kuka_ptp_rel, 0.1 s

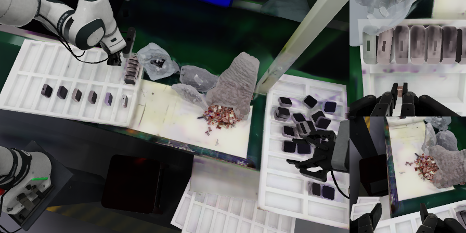R joints -33 18 27 -115 33 114 -125, 550 -315 204, -11 63 -77, 98 18 0, 66. L joints 6 25 -1 -127 3 152 64, 546 428 31, -1 1 -100, -89 -45 0, 13. Camera 245 -95 853, 27 20 -94, 58 -81 0

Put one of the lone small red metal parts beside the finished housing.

R: GRIP(66.5)
L: GRIP(0.0)
